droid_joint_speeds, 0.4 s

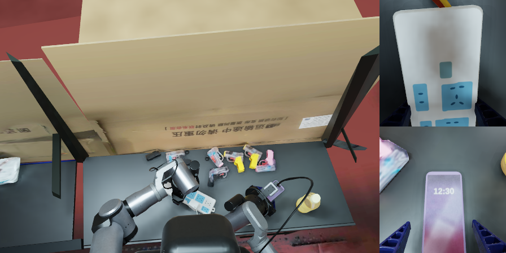R joints 2 -21 25 -118 28 91 -9, 303 -339 46, 42 -58 -70, -81 -59 0, 70. L joints -54 15 -53 -76 43 90 -28, 342 11 17, 3 5 -100, 84 -54 0, 68. Camera 55 -11 1365, 41 -2 -91, -6 -100 -1

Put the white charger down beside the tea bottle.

[0.42, -0.43, 0.42, -0.60, 0.16, -0.42, -0.13, 0.31, 0.00, 0.00, 0.00, 0.00, 0.00, 0.00, 0.00, 0.74]
